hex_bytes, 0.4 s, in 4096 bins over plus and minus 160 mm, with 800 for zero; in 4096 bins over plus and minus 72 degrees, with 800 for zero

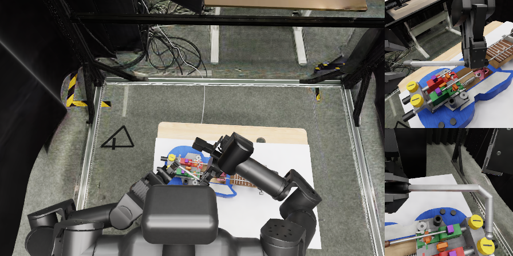R 66 1130 197, -46 74 -49, 20 62 76, 18. L -54 1065 240, 36 73 57, -57 66 -48, 33. Camera 1364, 2 93 36, 100 -2 0

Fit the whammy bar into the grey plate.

800800800800800800FFF7F98199538147F980DC37
